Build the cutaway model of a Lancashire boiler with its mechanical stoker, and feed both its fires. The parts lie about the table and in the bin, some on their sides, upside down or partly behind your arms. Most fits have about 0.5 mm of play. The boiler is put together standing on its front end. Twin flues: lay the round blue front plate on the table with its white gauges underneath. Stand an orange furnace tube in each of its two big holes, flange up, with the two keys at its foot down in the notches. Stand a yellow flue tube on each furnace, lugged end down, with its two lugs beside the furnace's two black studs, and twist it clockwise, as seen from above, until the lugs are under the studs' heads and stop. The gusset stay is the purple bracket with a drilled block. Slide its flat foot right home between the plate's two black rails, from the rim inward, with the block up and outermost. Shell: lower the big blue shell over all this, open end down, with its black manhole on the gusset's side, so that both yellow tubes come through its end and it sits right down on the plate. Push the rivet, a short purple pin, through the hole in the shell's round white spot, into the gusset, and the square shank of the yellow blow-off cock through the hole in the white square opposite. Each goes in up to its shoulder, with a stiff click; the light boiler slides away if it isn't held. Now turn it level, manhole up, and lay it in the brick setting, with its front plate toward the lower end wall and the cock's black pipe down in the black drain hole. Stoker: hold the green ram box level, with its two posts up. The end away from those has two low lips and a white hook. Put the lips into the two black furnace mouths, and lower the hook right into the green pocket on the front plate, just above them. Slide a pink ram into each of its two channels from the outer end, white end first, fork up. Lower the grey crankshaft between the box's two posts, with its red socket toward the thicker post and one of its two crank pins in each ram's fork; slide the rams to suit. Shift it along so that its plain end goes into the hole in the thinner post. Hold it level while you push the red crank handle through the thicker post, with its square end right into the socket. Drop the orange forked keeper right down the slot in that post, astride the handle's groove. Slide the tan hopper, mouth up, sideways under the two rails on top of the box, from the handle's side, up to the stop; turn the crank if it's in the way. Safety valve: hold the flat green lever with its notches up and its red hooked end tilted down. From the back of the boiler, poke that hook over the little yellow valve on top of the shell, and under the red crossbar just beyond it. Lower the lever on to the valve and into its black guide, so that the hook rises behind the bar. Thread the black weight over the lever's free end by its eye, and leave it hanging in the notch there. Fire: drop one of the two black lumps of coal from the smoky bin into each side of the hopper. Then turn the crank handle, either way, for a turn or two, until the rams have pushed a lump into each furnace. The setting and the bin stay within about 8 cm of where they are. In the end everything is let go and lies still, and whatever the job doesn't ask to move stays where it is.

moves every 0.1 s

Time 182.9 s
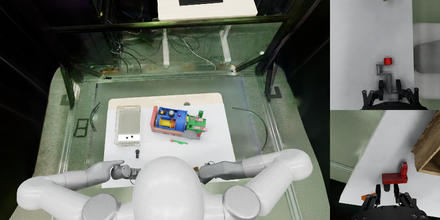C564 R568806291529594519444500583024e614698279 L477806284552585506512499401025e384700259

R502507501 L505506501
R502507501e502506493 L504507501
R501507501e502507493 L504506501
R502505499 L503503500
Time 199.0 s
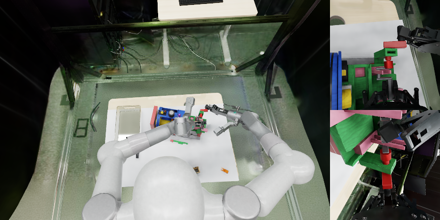C564 R560771378426541552457410509012e615696279 L549775354549577540587454482012e444717296

L500500501500501500509
L500500501500500500507
hold
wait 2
R499500499
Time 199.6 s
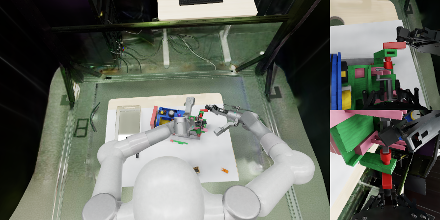C564 R560771378426542552457410510012e615696279 L549775355549577540587454482021e444717296

R499500498
hold
hold
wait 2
R499500499500500500514
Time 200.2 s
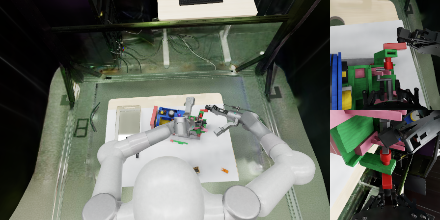C564 R560771378426542552457410510012e615696279 L549775355549577540587454482021e444717296

R499500499500500500511
R500500500500500500509
hold
hold
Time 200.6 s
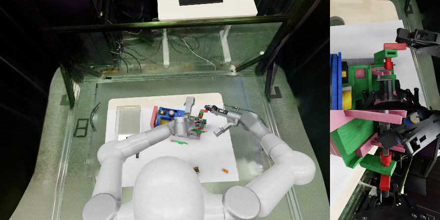C564 R560771377426542552457410510021e615696278 L549775355549577540587454482021e444717296

hold
hold
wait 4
R507496494500500500505 L494491497
R515491489500500500505 L489483494
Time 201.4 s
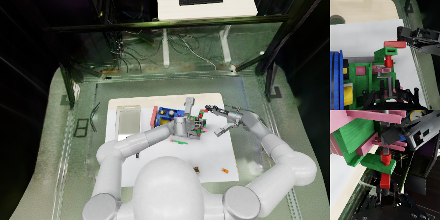C564 R562770376426542552457410510024e617695277 L548773353549578540587454482021e442716296

R519492482498502501500 L486476494
R518496478495503502500 L486474495500501500500
R516507465487508505500 L484469499500505500500
R515516455481513508500 L482464503501507500500
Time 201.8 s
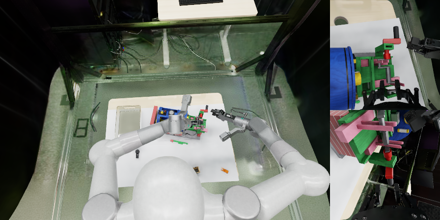C564 R569770366428544554463410525026e622691268 L542763351550578537586454479021e435713296

R515523444477514509500 L474456508502509499500
R516524442476515509500 L470450507501512499500
R516523441475515510500 L459455511502516500500e468482498
R516523440475516510500 L452463513502520500500e468483495
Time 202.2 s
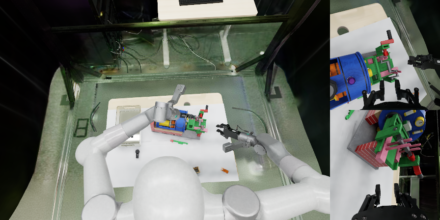C564 R576779344433553552485422560026e628685255 L528746352558578525579454460021e423705297

R516523440475516510500 L447481514501520500500
R516524440474516509500 L446491515501520500500
R516524440475515510500 L450502511500518500500
R515523441475515510500 L454506510499516500500e484474500
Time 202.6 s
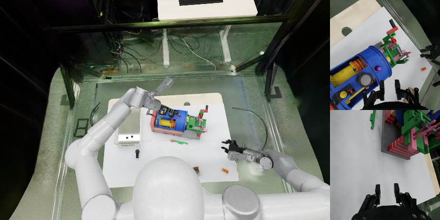C564 R583789321437562547512448585026e629680246 L509743356563577509564454439021e415700294

R516524440474516509500 L461509507500515501500e487465503
R515522440475516509500 L460511508500515502500e491461504
R515522441476515510500 L471508506500509502500e494470503
R515522442476514510500 L482504504500504502500e497480502
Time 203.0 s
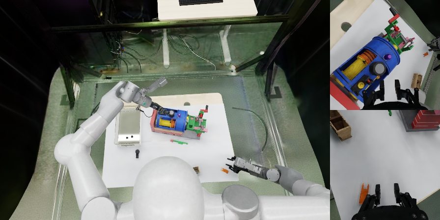C564 R589797298437568538538484591026e630678242 L499746358564577500555454430021e412690296

R514518455481511507500 L493501501
R510513466486508504500 L498500500
R504507483493504502500
R501503493 Le499493500
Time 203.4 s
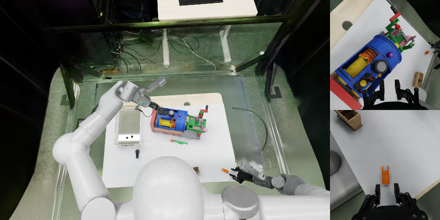C564 R593802287437570533547501588026e630678242 L498746358563577499555454430021e412688296

Le499493500
L498500501
hold
hold
R495505502
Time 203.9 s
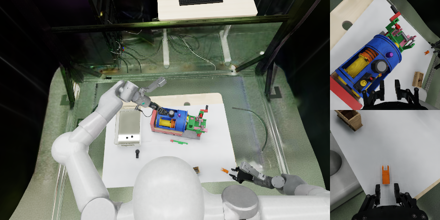C564 R592802287437570533547501588026e630678242 L498746358563578499555455430021e412687296

R491509504
R491510503
R494508502
R495507501
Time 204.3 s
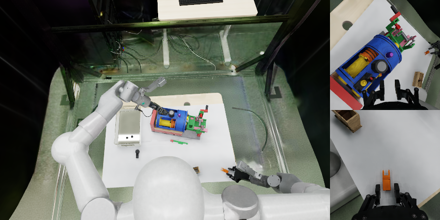C564 R589805288437570533547501588026e630681245 L498746358563578499555455430021e412687296

R495506502
R496506502
R496506502
R496506501
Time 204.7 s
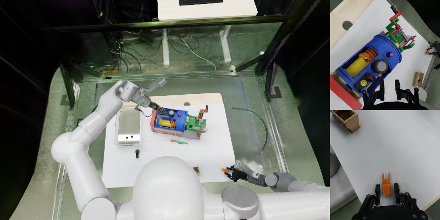C564 R587807289437570533547501588026e629683246 L498746358563578499555455430021e412687296

R498504500
R500502500
hold
hold
hold
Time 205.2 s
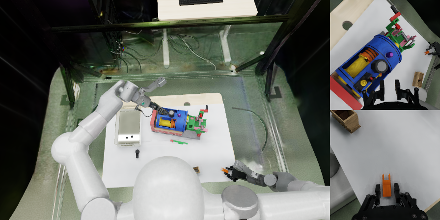C564 R587808289437570533547501588026e629683247 L498746358563578499555455430021e412687296

R500501499500501500474
R500500499500501500474
R499500499500500500484
R499500499500500500486
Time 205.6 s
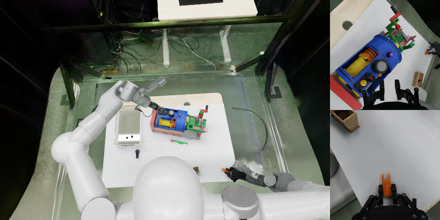C564 R587808289437570533548501588015e629683246 L498746358563578499555455430021e412687296

R500500500500500500486
R500500499500500500485
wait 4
R500490500
R500480500
R499473505503498497490
R497472508506496495490
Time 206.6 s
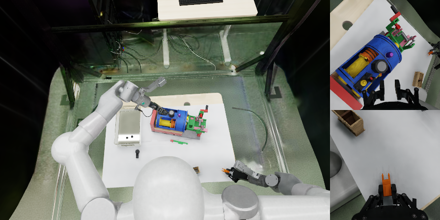C564 R587801288438572532545499589015e630677241 L498746358563578499555455430021e412687296

R493474513511493490490
R491477516515489485490
R486476518517487483490
R486475519518487482490
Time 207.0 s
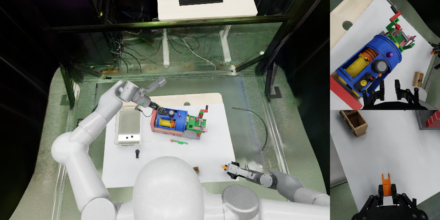C564 R583793293449577538526472592015e629670233 L498746358563578499555455430021e412687296

R486473522518486481490
R486472525518486481490
R487468536517486481490
R489466544515486481490
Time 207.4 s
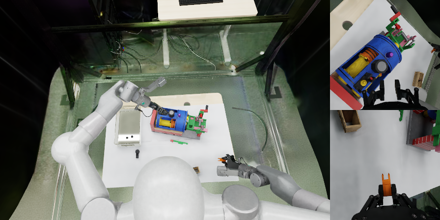C564 R579783304463580547495448585015e628667229 L498746358563578499555455430021e412687296

R491463554513486481490
R492462558512487482490e503507514
R490461562512487482490e504512522
R490465558510486480490
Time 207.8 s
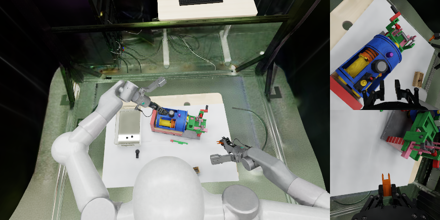C564 R576769325476581553464442573015e629670234 L498746358563578499555455430021e412687296

R487469554510485478490
R485472551510485477490
R483478543508485477490
R482481540508484477490
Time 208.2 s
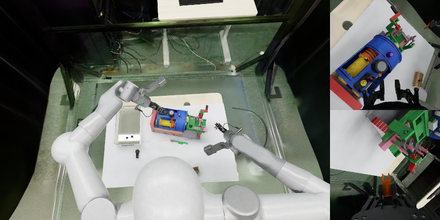C564 R571760343492580559431453555015e629680249 L498746358563578499555455430021e412687296

R481483537507484477490
R481484535506485476490
R476488538506485476490
R471492540505485476490
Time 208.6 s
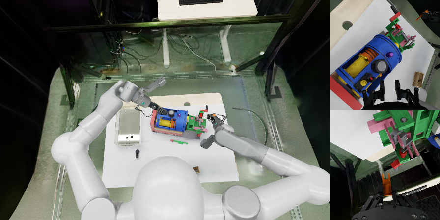C564 R564756358507575566408479534015e623689266 L498746358563578499555455430021e412687296

R466501537503488479490
R463506535502490483490
R475514522501494491490
R489517510501498497490
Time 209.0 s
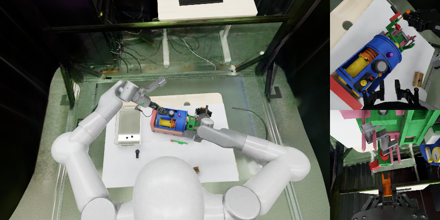C564 R553759369514571569403497522015e612696282 L498746358563578499555455430021e412687296

R499513502
R499505500
hold
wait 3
R500502501
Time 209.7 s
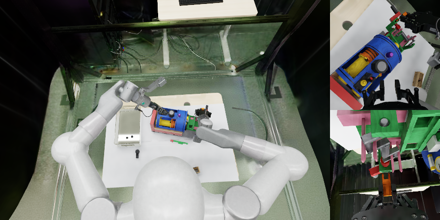C564 R553762369514571569403498522015e612697283 L498746358563578499555455430021e412687296

R499504501
R500507500
R500508499
R500505499
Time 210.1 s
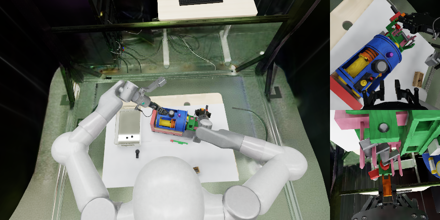C564 R552764369514571569403497522015e611698283 L498746358563578499555455430021e412687296

R500502499
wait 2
R500503500
R500505500
R500506499
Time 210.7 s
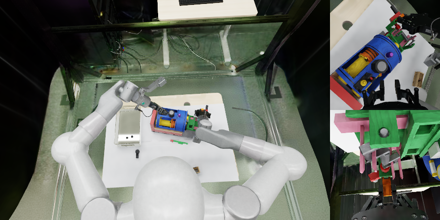C564 R552765369514571569403497522015e611698283 L498746358563578499555455430021e412687296

R500506499
R500504499
R499502500
hold
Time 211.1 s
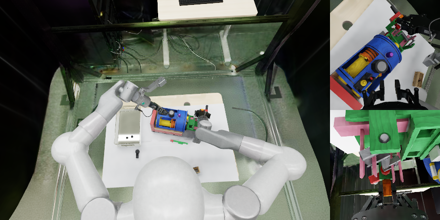C564 R552766369514571569403497522015e611699283 L498746358563578499555455430021e412687296

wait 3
R500503499
R500505499
R500506500
R500506500
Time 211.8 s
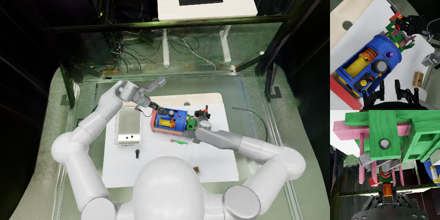C564 R552768369514571569403498522015e610699283 L498746358563578499555455430021e412687296

R500504500
hold
hold
hold
R500500500500499500514
